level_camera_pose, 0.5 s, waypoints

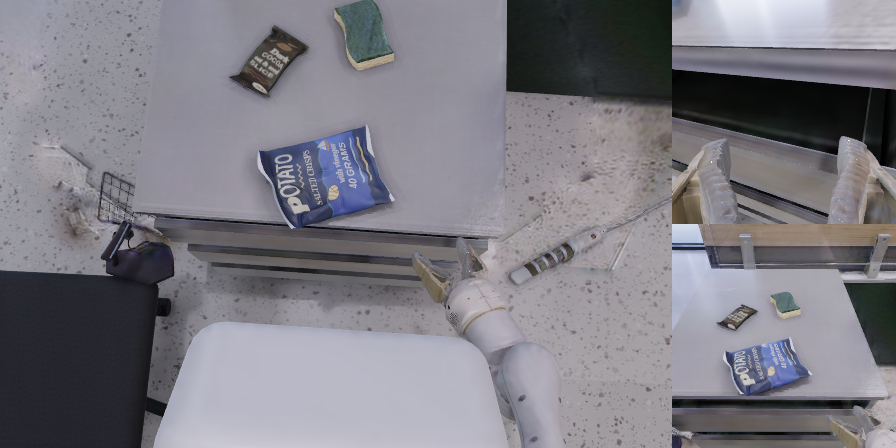R 178 993 168, -35 46 82, 93 20 29, 76. Camera 917, 0 98 21, 100 0 0
R545748292465546582593520529076

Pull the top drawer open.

R545756308463545581593521530000
